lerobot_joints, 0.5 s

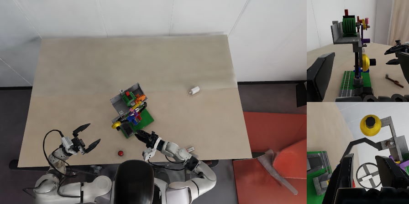R joints -28 -50 42 -25 -23 -11 4, 252 33 157, 44 90 -6, 30 -9 95, 28. L joints -75 117 -122 -17 -109 -60 -66, 227 212 241, 62 -77 13, -78 -63 -1, 78. Camera 26 -43 1092, 38 1 -92, 4 -100 1
{"right_j1.pos": -27.8, "right_j2.pos": -49.8, "right_j3.pos": 41.8, "right_j4.pos": -25.2, "right_j5.pos": -22.8, "right_j6.pos": -11.4, "right_j7.pos": 3.5, "right_grip.pos": 35, "left_j1.pos": -74.8, "left_j2.pos": 116.8, "left_j3.pos": -122.4, "left_j4.pos": -16.7, "left_j5.pos": -109.2, "left_j6.pos": -60.1, "left_j7.pos": -65.9, "left_grip.pos": 97}

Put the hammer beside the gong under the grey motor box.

{"right_j1.pos": -22.1, "right_j2.pos": -64.9, "right_j3.pos": 34.4, "right_j4.pos": -28.3, "right_j5.pos": -0.3, "right_j6.pos": -8.6, "right_j7.pos": 14.5, "right_grip.pos": 36, "left_j1.pos": -74.8, "left_j2.pos": 116.8, "left_j3.pos": -122.4, "left_j4.pos": -16.7, "left_j5.pos": -109.2, "left_j6.pos": -60.1, "left_j7.pos": -65.9, "left_grip.pos": 98}
